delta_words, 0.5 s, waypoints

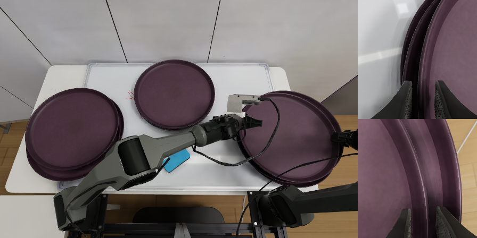R 568 648 224, -10 91 40, 97 17 -15, 19. L 231 654 303, 47 76 45, 88 -38 -28, 16. Camera 761, 0 91 42, 100 0 0

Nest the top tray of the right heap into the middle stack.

R left 1 down 1 away 4 tipaway 1 close 19 L right 2 down 1 away 2 tipright 1 close 16
